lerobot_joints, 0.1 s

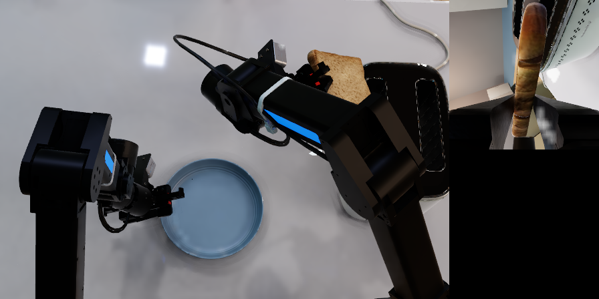R joints 36 123 88 -62 63 24, 399 -194 279, 40 -80 -45, -3 48 -88, 22. L joints -13 140 54 2 25 -12, 285 121 29, -3 -40 -92, 6 91 -40, 31. Camera -26 41 1170, 35 -5 -94, -15 -99 0
{"right_j1.pos": 35.8, "right_j2.pos": 123.2, "right_j3.pos": 87.6, "right_j4.pos": -62.0, "right_j5.pos": 62.7, "right_j6.pos": 23.9, "right_grip.pos": 26, "left_j1.pos": -13.3, "left_j2.pos": 140.2, "left_j3.pos": 53.8, "left_j4.pos": 2.4, "left_j5.pos": 24.7, "left_j6.pos": -12.1, "left_grip.pos": 38}

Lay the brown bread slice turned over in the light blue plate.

{"right_j1.pos": 38.2, "right_j2.pos": 117.0, "right_j3.pos": 85.9, "right_j4.pos": -59.4, "right_j5.pos": 52.3, "right_j6.pos": 24.9, "right_grip.pos": 22, "left_j1.pos": -13.3, "left_j2.pos": 140.2, "left_j3.pos": 53.8, "left_j4.pos": 2.4, "left_j5.pos": 24.7, "left_j6.pos": -12.1, "left_grip.pos": 38}
